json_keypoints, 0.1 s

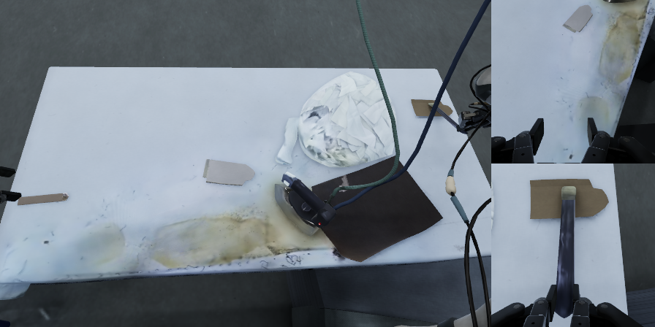R 628 -752 104, 20 -2 -98, -8 -100 0, 22. L 378 424 302, 19 -43 -88, -91 -42 1, 55. Camera 116 24 877, 46 -8 -89, -6 -100 7
{"right": {"points": [604.7, -750.0, 221.5, 630.1, -731.0, 103.9, 626.8, -773.4, 104.0]}, "left": {"points": [354.4, 475.0, 407.9, 343.6, 407.9, 302.2, 411.4, 439.3, 301.8]}}

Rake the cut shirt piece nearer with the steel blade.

{"right": {"points": [573.7, -737.1, 227.9, 590.1, -727.6, 109.0, 588.6, -747.5, 108.9]}, "left": {"points": [354.3, 474.9, 408.0, 343.9, 408.0, 302.3, 411.1, 439.2, 301.8]}}
